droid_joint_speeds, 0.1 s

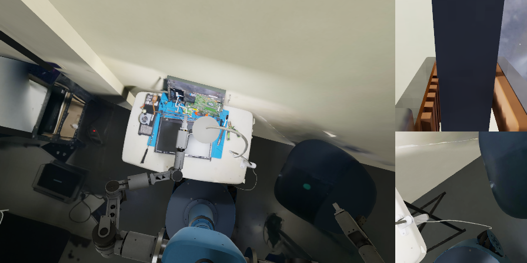R joints 63 9 -114 -71 -115 -104, 294 -485 406, 54 1 -84, -52 -79 -33, 68. L joints 36 71 -81 47 73 -19, 577 204 218, 99 5 14, 14 2 -99, 18. Camera 345 94 1329, 16 3 -99, 21 -98 0

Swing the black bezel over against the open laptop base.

[0.00, 0.00, 0.00, 0.00, 0.00, 0.00, 0.00, -0.61, -0.06, -0.13, -1.22, -0.35, 0.45, 0.92]
